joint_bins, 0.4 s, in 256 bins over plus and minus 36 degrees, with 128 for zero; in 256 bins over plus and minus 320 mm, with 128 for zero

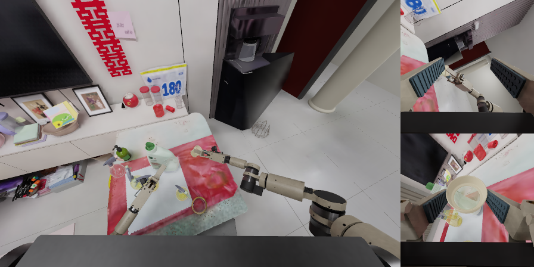R joints 145 -92 1 47 40 9 -119, 556 12 221, 46 82 -34, 42 -54 -73, 60. L joints -59 -96 130 -104 13 -28 -49, 410 162 341, 85 -50 17, -34 -26 90, 74. Base. Camera 173 0 896, 60 0 -80, 0 -100 0

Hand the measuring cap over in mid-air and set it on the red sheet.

131 123 69 96 81 89 70 154 128 128 128 128 128 128 128 255 128 128 128
